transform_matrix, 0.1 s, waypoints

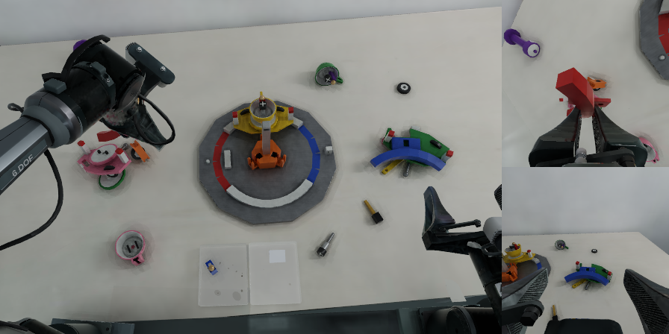R 181 -305 187, 97 -1 -23, -2 -100 -3, 100. L 356 223 168, 32 26 -91, -57 -72 -41, 16. Camera 2 0 695, 43 2 -90, -4 -100 -4
right matrix: 0.225 -0.017 0.974 0.181 -0.030 -0.999 -0.010 -0.305 0.974 -0.027 -0.225 0.187; gripper: 0.100
left matrix: 0.758 -0.567 0.324 0.356 -0.647 -0.717 0.258 0.223 0.086 -0.405 -0.910 0.168; gripper: 0.016

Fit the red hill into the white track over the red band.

right matrix: 0.224 -0.017 0.974 0.181 -0.030 -0.999 -0.010 -0.305 0.974 -0.027 -0.225 0.187
left matrix: 0.532 -0.760 0.373 0.362 -0.843 -0.438 0.312 0.210 -0.074 -0.480 -0.874 0.147; gripper: 0.000
